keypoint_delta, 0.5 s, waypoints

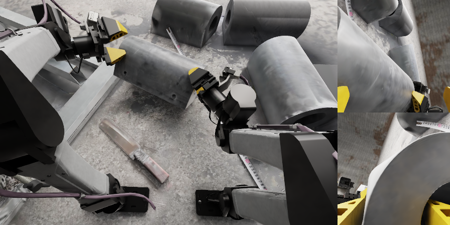R 81 396 315, -49 7 87, 36 93 12, 57. L -155 331 402, 86 25 44, 35 -92 -17, 94. Camera 559, -1 91 42, 100 2 0

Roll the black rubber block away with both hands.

R512492519507523505490506489 L499495529504495492502503498
